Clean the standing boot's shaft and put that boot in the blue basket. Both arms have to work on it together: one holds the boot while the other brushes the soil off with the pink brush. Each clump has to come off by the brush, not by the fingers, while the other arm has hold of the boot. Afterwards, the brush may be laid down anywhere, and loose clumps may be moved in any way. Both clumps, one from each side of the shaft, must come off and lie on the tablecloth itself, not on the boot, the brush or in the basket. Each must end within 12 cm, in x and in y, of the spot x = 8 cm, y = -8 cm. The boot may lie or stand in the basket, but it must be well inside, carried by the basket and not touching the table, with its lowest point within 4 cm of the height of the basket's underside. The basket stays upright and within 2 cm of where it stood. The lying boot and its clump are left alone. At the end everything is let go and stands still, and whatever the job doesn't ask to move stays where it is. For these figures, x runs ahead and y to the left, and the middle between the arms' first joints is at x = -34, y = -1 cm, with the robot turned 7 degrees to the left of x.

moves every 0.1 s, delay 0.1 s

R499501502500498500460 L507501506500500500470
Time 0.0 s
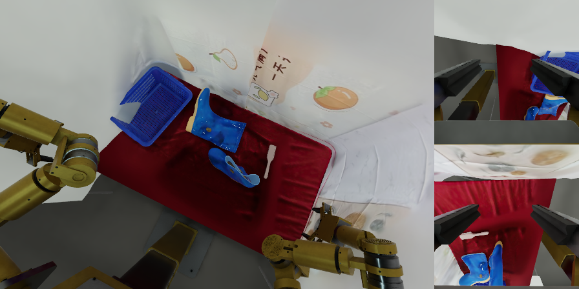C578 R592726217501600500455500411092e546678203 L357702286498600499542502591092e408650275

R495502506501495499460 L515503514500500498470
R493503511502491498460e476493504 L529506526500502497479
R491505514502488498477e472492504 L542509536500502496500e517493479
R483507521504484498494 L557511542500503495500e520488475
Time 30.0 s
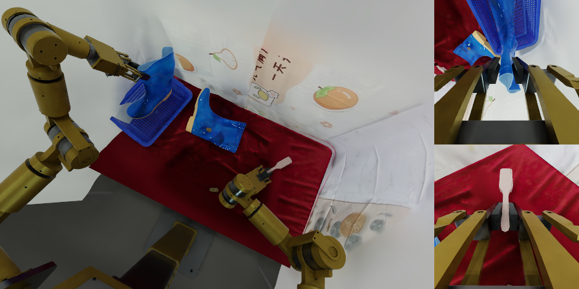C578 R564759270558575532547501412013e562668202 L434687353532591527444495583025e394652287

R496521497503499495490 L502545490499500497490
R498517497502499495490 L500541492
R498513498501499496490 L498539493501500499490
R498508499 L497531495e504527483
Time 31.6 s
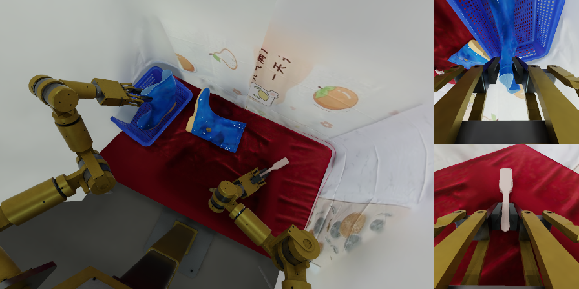C578 R563767270563569535548501413013e554676200 L429713345542584533444496583025e395683270

R500500500500500500526 L500500500500500500532
R500500500500500500526 L500500500500500500532
R500500500500500500523 L500500500500500500528
R500500501500500500506 L500500500500500500510
hold
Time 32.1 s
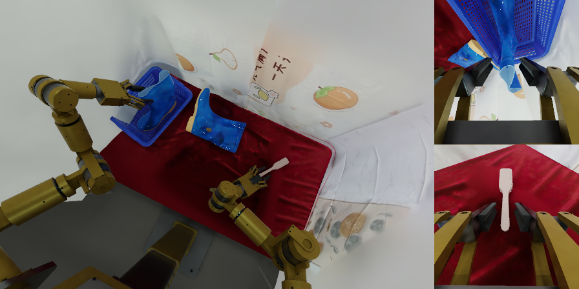C578 R563767270563569535548500413037e554676200 L429713345542584533444496583054e395683270

hold
hold
R500495500499501503500 L500494500
R500491500497502506500 L500489500499500501500
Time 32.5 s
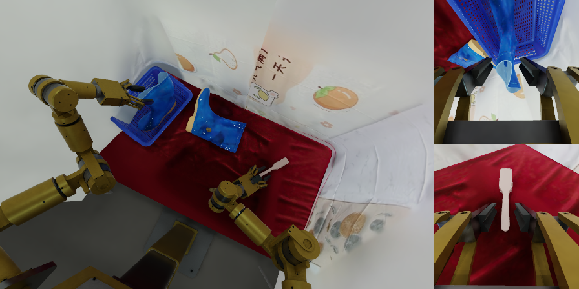C578 R562767269562571534548500412037e556674200 L429712345542584533444496583054e395681271

R502480501495504512500 L501477501
R501472501493507517500 L501467502499500502500
R505468504493508518500 L501463503498500502500
R504468503492508519500 L501461503498500502500
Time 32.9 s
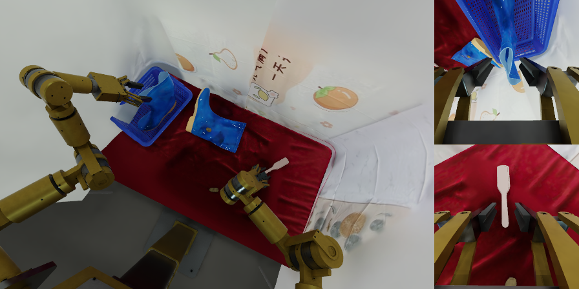C578 R561758269546586522542500409037e564667202 L430701345540586530444497583054e397673275

R505475503495506513500 L501470504
R504482503497504509500e509491500 L500479503
R502492501498502504500 L500491501e507488499
L500497501e506494497
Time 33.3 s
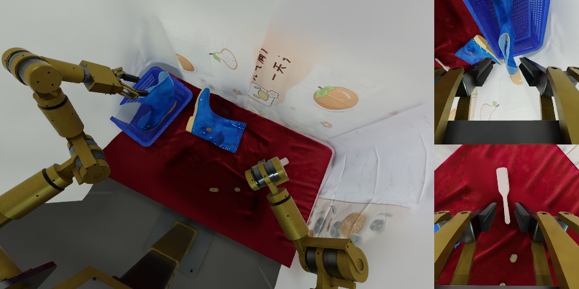C578 R563750270534593514536501407037e570661202 L429693346539587530444496583054e399665279

L503499499
hold
hold
hold
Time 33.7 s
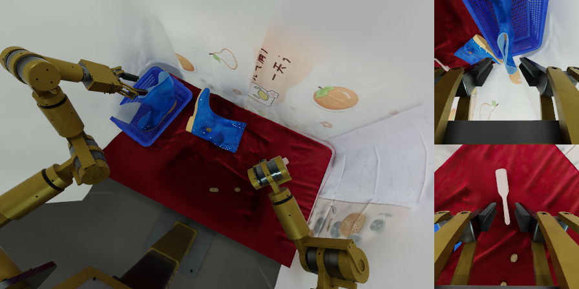C578 R563750270534593514536500407037e570661202 L430692346539587530444496583054e400664279

hold
hold
hold
hold
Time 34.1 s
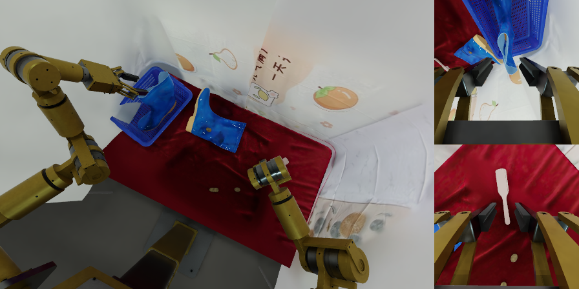C578 R563750270534593514536500407037e570661202 L430692346539587530444496583054e400664279

hold
hold
hold
hold
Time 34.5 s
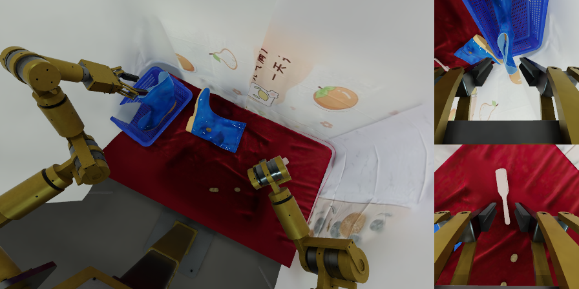C578 R563750270534593514536500407037e570661202 L430692346539587530444496583054e400664279

hold
hold
hold
hold
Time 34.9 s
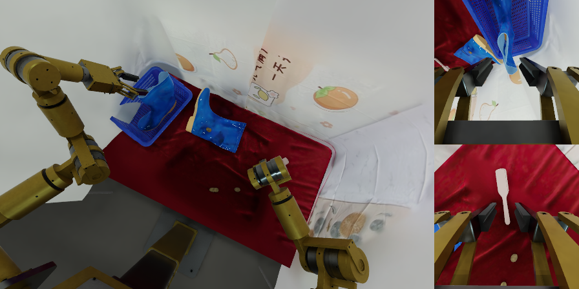C578 R563750270534593514536500407037e570661202 L430692346539587530444496583054e400664279

done
